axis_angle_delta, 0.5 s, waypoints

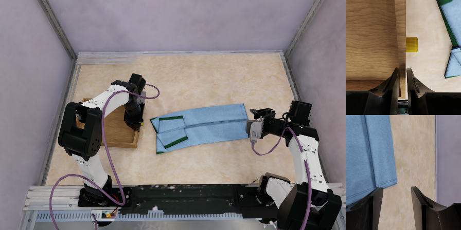R 270 -263 157, 56 69 -47, 66 -2 75, 39. L 281 196 54, 6 -4 -100, -10 -99 4, 8. Camera -181 21 949, 50 2 -86, 0 -100 -2

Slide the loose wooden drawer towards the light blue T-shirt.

right position: 0.0 0.1 -0.1; rotation: 0.19 0.78 -0.60 0.4; gripper: 4.0
left position: 0.2 1.6 -0.6; rotation: 0.20 -0.30 0.93 11.6; gripper: 0.0
